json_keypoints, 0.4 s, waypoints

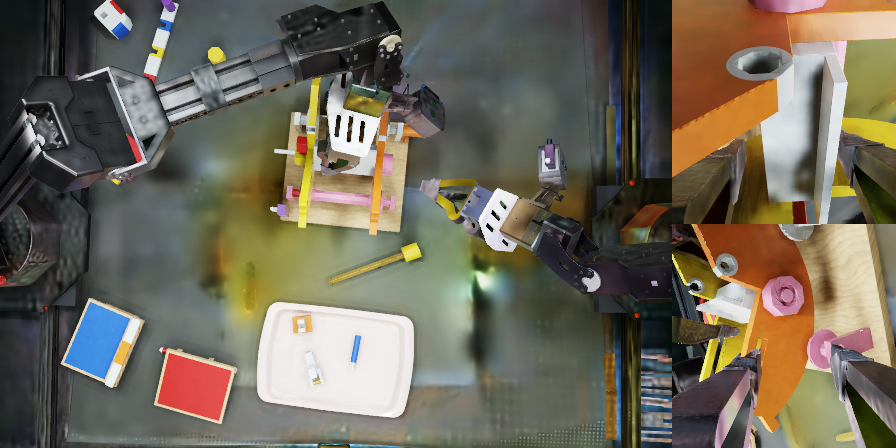R 69 -125 113, 46 71 -53, -23 -49 -84, 36. L 124 12 83, -47 21 -86, -87 8 49, 47. Camera -6 -4 846, 4 1 -100, 1 -100 -1
{"right": {"points": [13.8, -210.1, 177.3, 75.9, -111.7, 136.8, 63.1, -138.8, 89.7]}, "left": {"points": [180.2, -13.8, 185.6, 95.4, 14.8, 99.0, 153.1, 9.2, 66.3]}}

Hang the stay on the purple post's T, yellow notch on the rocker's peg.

{"right": {"points": [13.9, -210.1, 177.3, 75.9, -111.5, 136.9, 62.9, -139.0, 89.4]}, "left": {"points": [184.4, -19.4, 203.5, 99.6, 8.9, 116.6, 158.2, 2.9, 83.7]}}
